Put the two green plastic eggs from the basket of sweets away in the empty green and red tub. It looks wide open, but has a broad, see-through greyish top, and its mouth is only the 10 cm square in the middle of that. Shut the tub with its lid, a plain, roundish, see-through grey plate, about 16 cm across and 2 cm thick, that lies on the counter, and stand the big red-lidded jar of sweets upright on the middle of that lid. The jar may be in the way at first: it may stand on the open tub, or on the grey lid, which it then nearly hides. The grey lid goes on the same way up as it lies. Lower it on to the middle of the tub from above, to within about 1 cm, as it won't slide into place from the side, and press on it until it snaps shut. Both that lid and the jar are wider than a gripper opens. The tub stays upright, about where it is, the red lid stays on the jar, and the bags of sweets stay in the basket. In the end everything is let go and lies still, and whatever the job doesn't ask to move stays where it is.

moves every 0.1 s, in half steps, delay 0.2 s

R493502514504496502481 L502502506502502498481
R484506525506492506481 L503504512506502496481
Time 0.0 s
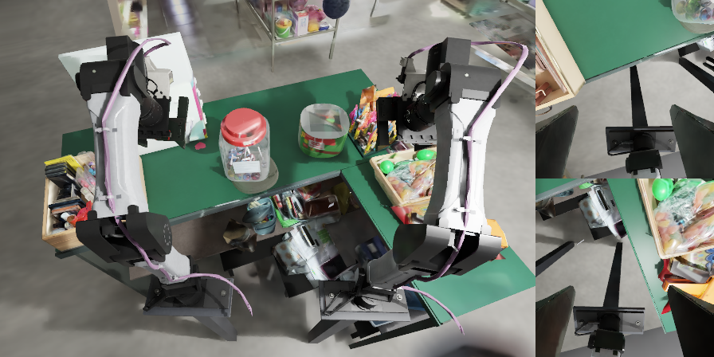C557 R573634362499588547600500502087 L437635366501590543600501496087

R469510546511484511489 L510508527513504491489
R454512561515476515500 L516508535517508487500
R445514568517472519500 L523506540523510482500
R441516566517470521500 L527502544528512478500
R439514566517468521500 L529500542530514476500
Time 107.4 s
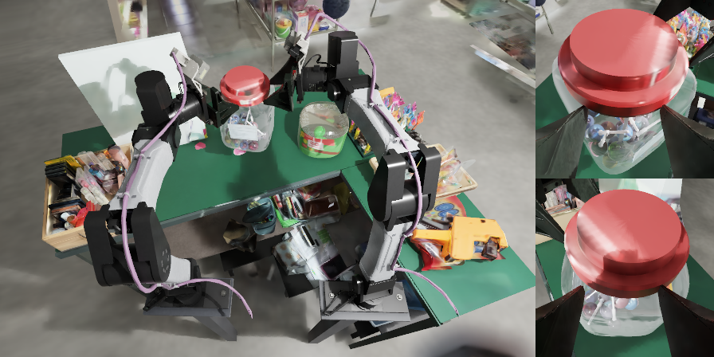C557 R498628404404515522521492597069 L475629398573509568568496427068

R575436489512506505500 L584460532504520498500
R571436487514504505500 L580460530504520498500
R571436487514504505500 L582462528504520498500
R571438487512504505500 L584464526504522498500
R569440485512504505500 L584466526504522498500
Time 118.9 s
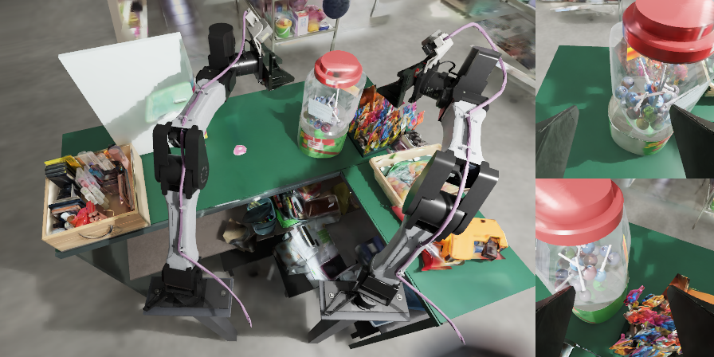C557 R579630416435514575575493566087 L512632431594507534535496406086

L500494500
L500496500
L500494500
L500496500
L500494500
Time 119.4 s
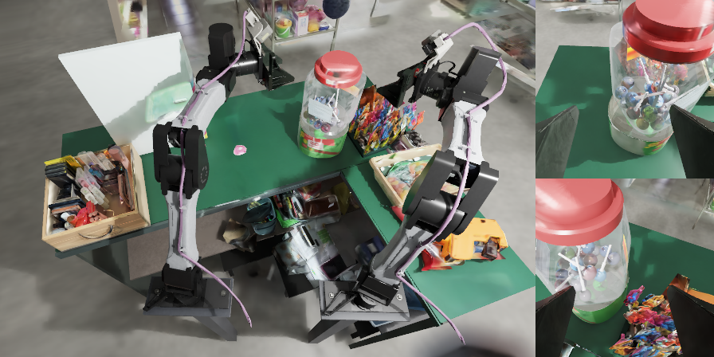C557 R579630416435514575575493566087 L512632431594507534535496406086

L500496500
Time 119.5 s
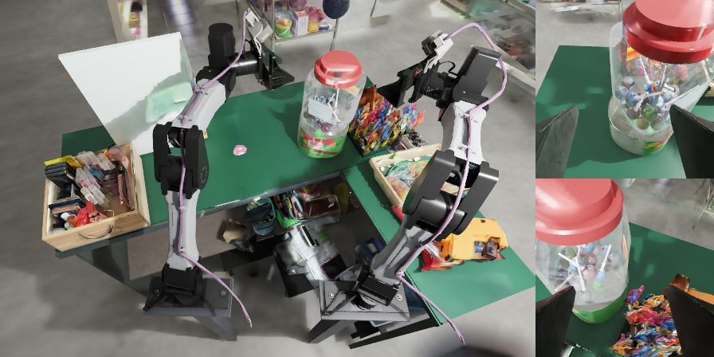C557 R579630416435514575575493566087 L512632431594507534535496406086

done
